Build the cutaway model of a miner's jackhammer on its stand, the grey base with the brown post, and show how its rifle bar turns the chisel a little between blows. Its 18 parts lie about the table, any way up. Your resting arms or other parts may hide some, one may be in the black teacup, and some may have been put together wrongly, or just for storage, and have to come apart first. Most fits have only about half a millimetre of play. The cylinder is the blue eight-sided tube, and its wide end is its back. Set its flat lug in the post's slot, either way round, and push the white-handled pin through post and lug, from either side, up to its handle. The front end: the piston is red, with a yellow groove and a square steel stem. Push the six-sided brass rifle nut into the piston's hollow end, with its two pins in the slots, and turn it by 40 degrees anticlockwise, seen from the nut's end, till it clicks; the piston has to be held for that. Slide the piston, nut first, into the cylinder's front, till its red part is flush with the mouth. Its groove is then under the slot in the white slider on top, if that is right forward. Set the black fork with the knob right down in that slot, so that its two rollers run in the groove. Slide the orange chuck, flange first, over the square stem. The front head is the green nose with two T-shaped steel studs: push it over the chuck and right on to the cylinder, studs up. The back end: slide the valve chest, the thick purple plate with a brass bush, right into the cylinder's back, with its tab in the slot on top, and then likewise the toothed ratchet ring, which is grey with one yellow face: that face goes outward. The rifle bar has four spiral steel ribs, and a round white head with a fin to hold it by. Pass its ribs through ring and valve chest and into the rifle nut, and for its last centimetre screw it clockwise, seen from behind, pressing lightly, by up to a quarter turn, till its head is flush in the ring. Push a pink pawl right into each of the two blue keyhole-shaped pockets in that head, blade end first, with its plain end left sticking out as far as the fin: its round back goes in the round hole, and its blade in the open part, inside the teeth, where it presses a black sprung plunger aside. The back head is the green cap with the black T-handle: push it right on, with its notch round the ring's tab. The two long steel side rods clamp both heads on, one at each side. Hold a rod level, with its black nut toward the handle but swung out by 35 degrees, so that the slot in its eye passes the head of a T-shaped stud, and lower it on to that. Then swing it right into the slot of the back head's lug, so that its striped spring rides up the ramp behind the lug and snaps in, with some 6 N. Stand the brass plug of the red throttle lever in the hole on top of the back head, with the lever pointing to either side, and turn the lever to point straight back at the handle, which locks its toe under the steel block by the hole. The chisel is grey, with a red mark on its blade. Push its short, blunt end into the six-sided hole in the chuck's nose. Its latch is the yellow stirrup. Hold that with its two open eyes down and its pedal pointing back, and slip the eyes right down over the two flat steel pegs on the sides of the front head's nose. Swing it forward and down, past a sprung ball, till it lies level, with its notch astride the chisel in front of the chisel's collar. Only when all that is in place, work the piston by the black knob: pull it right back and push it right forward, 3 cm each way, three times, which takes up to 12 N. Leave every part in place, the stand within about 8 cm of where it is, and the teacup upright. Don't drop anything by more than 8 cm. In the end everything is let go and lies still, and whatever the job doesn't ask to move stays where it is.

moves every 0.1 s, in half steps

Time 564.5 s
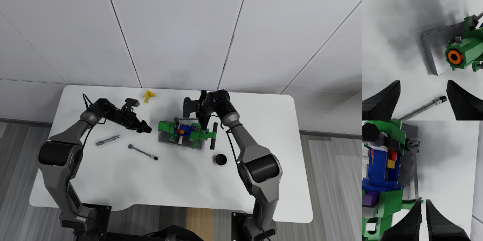C567 R515710341476595518503482598006 L455724329558581495572446456070

R542514532503504523494
R529534525505504515494
R520546519504504511500
R519546517504504509500
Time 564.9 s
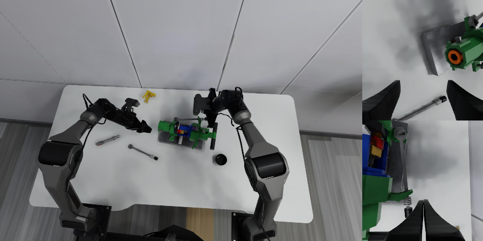C567 R519713345468592520507481598000 L455724329558581495572446456070

R519542515502504509500
R516534512501504506500
R512530509
R511528507502504502500
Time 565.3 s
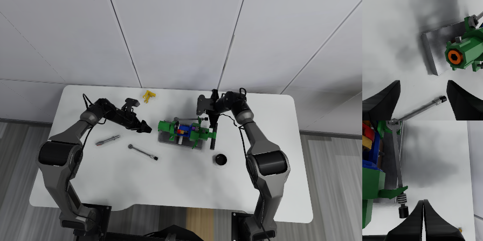C567 R522718347464591522509480598000 L455724329558581495572446456070

R511528505
R511528505
R511526505500504502500
R511526505
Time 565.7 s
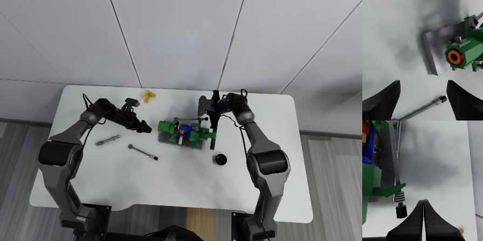C567 R523720347464590523510479597000 L455724329558581495572446456070

R510522502
R506518501
R504514501
R504512501
R504512501
R504512501
R504512501
R504512501
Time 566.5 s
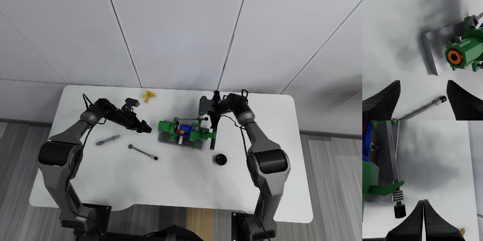C567 R524721348463590523510479597000 L455724329558581495572446456070

R502510498
R502508498
hold
hold
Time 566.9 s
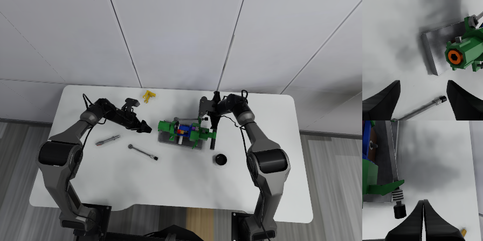C567 R524722348464590523511480597000 L455724329558581495572446456070

hold
R502504500501502504500
R504506501503504507500
R503504497501502506500
R502500490
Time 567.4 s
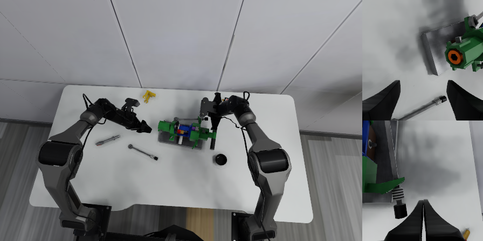C567 R524724347462589523513480597000 L455724329558581495572446456070

R500496490
R501492488
R501486488
R500484490
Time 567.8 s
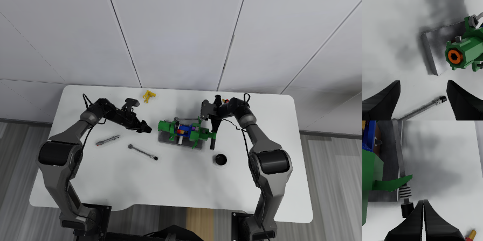C567 R525725345461589523513481597000 L455724329558581495572446456070

R501486488
R500488484
R498488483
R499488479
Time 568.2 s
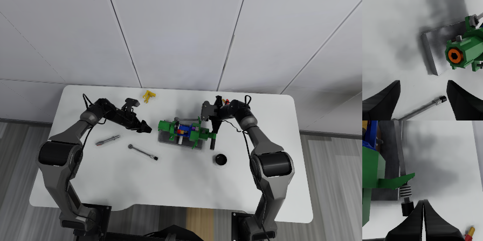C567 R525725344462589525514479597000 L455724329558581495572446456070

R497490477
R497492477
R496494474
R496496472
